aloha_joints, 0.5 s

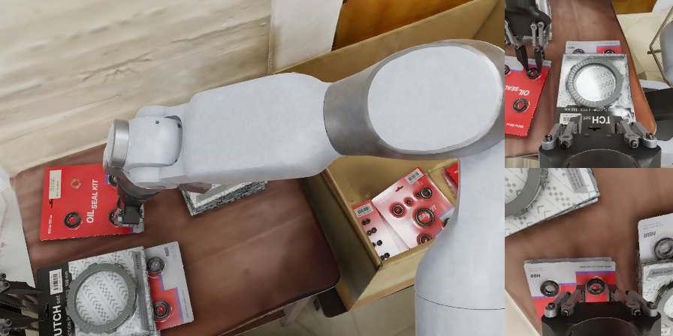R joints -125 -88 83 95 -75 31 9, 399 172 28, 1 38 -93, -100 4 1, 28. L joints 137 -21 -104 -124 -31 20 77, 250 281 86, 5 -57 -82, -99 -15 4, 41. Camera 119 -29 875, 38 -4 -93, -9 -100 0
[2.384, -0.363, -1.812, -2.166, -0.541, 0.346, 1.340, 0.46, -2.173, -1.537, 1.442, 1.662, -1.309, 0.536, 0.158, 0.31]

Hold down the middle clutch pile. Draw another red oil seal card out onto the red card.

[2.404, -0.362, -1.828, -2.166, -0.548, 0.342, 1.333, 0.47, -2.174, -1.538, 1.442, 1.656, -1.315, 0.539, 0.160, 0.00]
